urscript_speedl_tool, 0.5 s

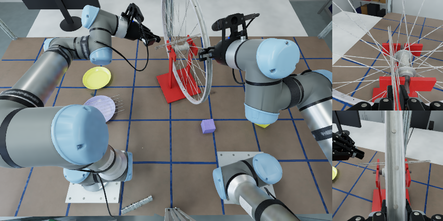R 142 451 472, -26 64 72, 94 0 34, 24. L -42 560 660, 76 57 30, 36 0 -93, 13. Camera 942, 0 89 46, 100 0 0

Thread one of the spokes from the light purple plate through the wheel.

speedl(in_tool([0.000, 0.000, 0.000, 0.00, 0.00, 0.00]), a=5) # right
rq_move(254) # right
speedl(in_tool([-0.024, -0.019, -0.006, 0.00, -0.02, 0.01]), a=5) # left
rq_move(216) # left
